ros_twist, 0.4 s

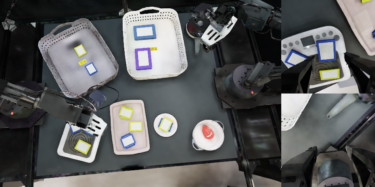R 140 -331 142, -1 0 -100, 63 -78 0, 52. L -131 167 72, -1 0 -100, -52 -85 0, 54. Camera -232 -28 833, 28 -1 -96, -8 -100 -1

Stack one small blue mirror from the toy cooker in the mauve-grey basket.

right_twist: {linear: {x: 0.000, y: 0.000, z: 0.000}, angular: {x: 0.00, y: 0.00, z: 0.00}}
right_gripper: {position: 0.053}
left_twist: {linear: {x: -0.009, y: 0.008, z: -0.047}, angular: {x: 0.03, y: 0.13, z: 0.05}}
left_gripper: {position: 0.054}
